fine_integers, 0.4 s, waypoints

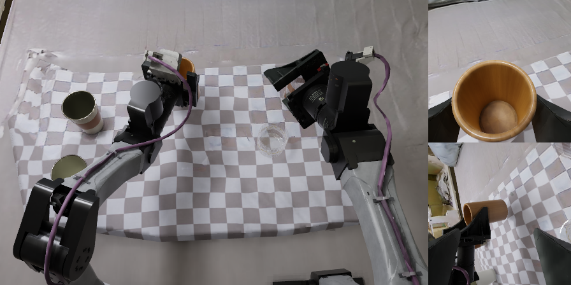R 403 -168 222, 86 24 -45, -28 -52 -81, 86. L 510 43 129, 92 -37 -12, -37 -93 2, 71. Camera 7 -23 855, 40 0 -92, -5 -100 -2
40273,-16814,22243,-20153,9293,-10460,8641,50959,4260,12856,21356,-3796,18880,7134

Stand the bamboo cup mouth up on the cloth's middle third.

41074,-17611,22539,-20076,9643,-10661,8700,50314,4616,8288,21842,-4308,18614,3005
